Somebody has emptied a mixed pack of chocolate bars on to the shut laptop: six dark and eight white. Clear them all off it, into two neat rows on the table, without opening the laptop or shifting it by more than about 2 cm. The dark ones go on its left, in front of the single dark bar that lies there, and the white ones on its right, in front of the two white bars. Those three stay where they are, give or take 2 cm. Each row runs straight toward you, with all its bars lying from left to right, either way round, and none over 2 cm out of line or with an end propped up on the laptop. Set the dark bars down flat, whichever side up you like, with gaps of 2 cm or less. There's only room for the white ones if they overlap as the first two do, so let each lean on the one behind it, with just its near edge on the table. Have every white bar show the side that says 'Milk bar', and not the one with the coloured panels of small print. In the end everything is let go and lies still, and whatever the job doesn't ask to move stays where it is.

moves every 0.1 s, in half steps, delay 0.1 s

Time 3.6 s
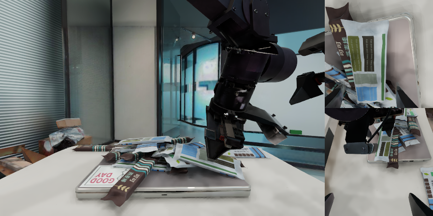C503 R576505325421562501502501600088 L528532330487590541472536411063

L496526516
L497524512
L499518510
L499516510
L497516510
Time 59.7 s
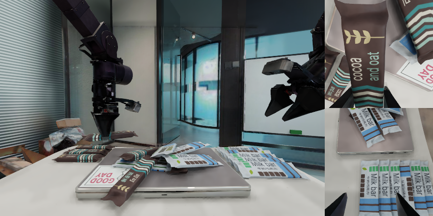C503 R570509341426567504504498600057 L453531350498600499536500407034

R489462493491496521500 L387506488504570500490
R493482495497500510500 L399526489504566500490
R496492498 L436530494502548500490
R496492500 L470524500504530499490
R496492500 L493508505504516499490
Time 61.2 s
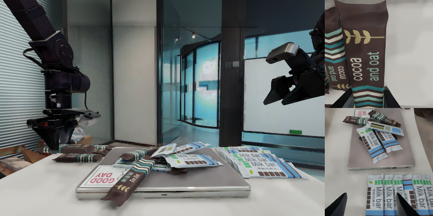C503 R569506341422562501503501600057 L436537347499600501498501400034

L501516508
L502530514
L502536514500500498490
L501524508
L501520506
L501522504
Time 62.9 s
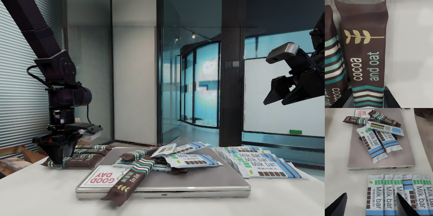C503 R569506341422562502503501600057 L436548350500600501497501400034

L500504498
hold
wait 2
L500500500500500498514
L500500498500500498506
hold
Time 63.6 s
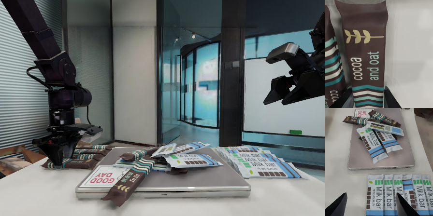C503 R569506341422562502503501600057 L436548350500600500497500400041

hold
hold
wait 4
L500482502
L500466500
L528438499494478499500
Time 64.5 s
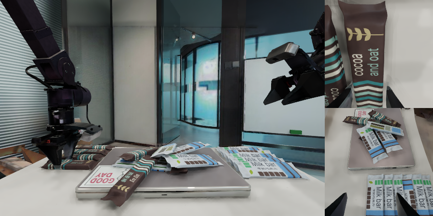C503 R569506341422562502503501600057 L436544350501600501499501400040

L557422499488458499500
L591436495482438496500
L606458489478426495500
L608476487476420497500
L604482489474418497500
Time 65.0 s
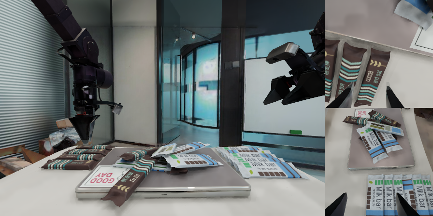C503 R569506341422562502503501600057 L457532352505600493539491408040

L602482493476418497500
L602482493476418497500
L606482493476420499500
L607482495476420499500
L612482494476422499500
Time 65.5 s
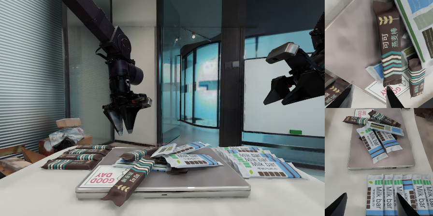C503 R569506341422562502503501600057 L483527353516597484583478449040

L615480496478422497500
L587486495482442500500
L557492495488462501500
L523498495492480503500
L506502499496490503500
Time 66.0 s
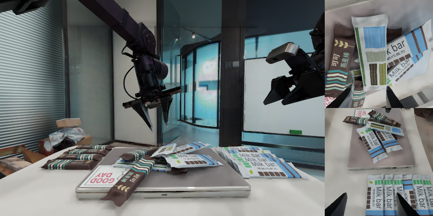C503 R569506341422562502503501600057 L501523353525595482595473486040

L500504500498496504500
L498504498
hold
hold
hold
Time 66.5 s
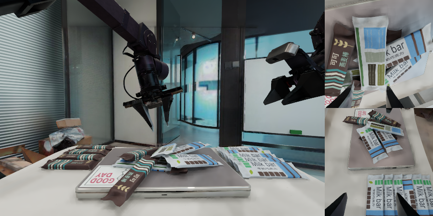C503 R569506341422562502503501600057 L501523353524595481596473488040

hold
hold
hold
hold
hold
L506524487498498500523
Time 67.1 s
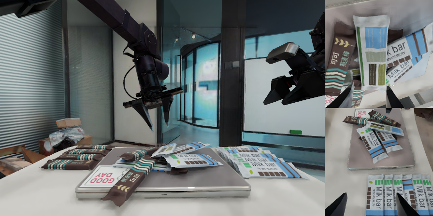C503 R569506341422562502503501600057 L501524352524595481596474488040

L509542475498498500523
L513542475500500498512
L515512494505500495500
L514508502507498495500
L512512501505498495500
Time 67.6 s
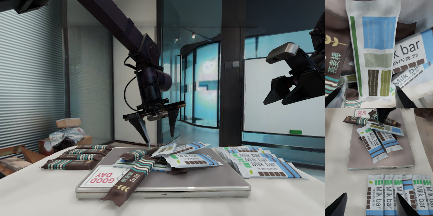C503 R569506341422562502503501600057 L502533347522595480596475489061

L512516499
L510514501
L510512501
L508512499
L508514497
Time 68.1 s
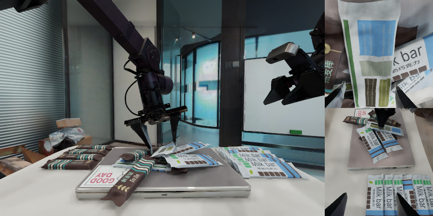C503 R569506341422562502503501600057 L504536347523595481596474489061

L508516497
L508514499
L506506501
hold
hold
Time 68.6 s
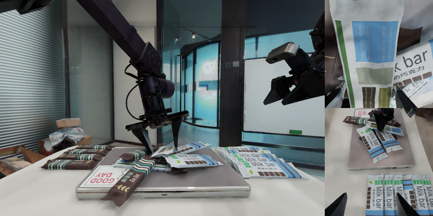C503 R569506341422562502503501600057 L504539346523595481596474489061

hold
R500500500500500500506 L502500500500500498460
R500500500500500500506 L502500500500500498460
L502498500500500498460
L502500500498500500460
L500500500500500500460
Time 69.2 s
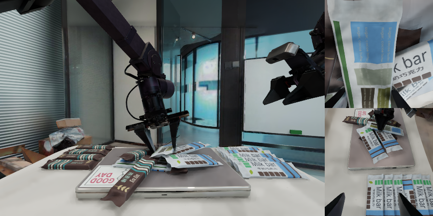C503 R569506341422562502503501600062 L505539346524595481596474489050

hold
hold
hold
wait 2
L496482501
L494464503
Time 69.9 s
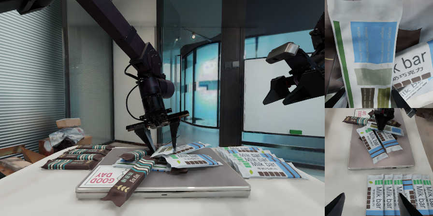C503 R569506341422562502503501600062 L504538346523595480596474489050

R484498502498500504500 L493444505515506480490
R469496502495500507500 L495432511533512458490
R427488503483502520500 L502434512548516439490
R397484505474504529500 L508440513555520434490
R376482509465504538500 L511444509557520433490
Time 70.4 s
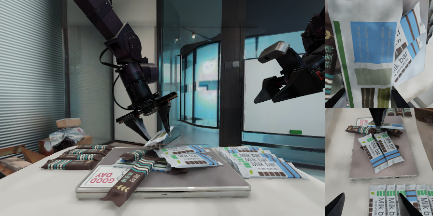C503 R554503341414551495502512599062 L501527344554584500581448472050

R374484508459506541500 L515442506559522431490
R374482510456508543500 L513440506559522431490
R374480510458508545500 L512436503559520431490
R378482511461506541500 L510432501561520431490
R385484514465506536500 L506428497561520431490
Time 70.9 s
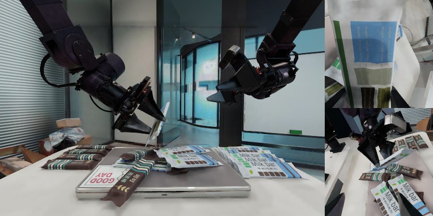C503 R524501341402517488497544590062 L501518341589543516543433439050

R430486513479504524500 L508442503544514453490
R455478521490502515500 L504444497542514455490
R466484516491504511500 L499442490545514447490
R474490511495502505500 L498446486540514455490
R489484511 L497446494534510466490
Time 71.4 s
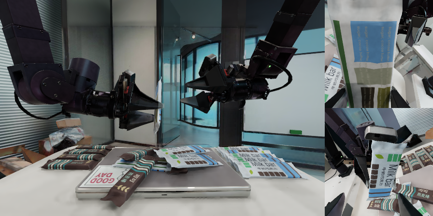C503 R513499343401507489494553585062 L501508339599505513514443419050

R499490508 L498464500520504482490
R499496506 L500482500511502491490
R500496504 L500490502506500497490
R500496504 L500492504
R500498504 L500494504
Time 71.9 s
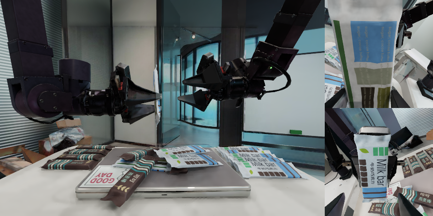C503 R513498343401506489494553585062 L501506338599500511509447416050

L500494504
L500494504
L500496502
hold
hold
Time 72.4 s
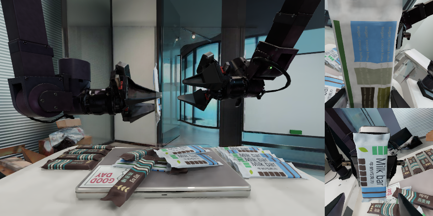C503 R513498343401506489494552585062 L501505338599499511509448415050

hold
hold
R474500499501498504500
R452498496503498506500
R444496495503498506500
R468496500
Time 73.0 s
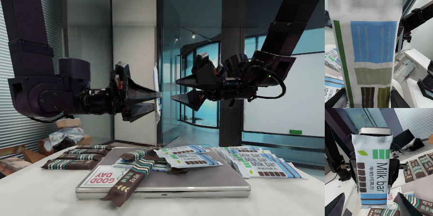C503 R506497342401503486489549586062 L501505338599499511509449415050

R476500501
R476506501
R472506499
R478506501
R481504504500502500500
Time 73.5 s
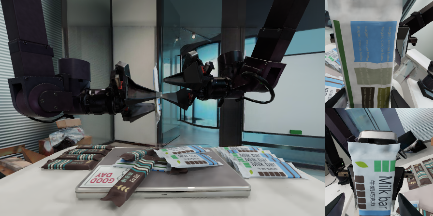C503 R501497342401502487490550586062 L501505338599499511509449415050

R483504504
R482504502
R482504502500504502500
R486506502
R492504503
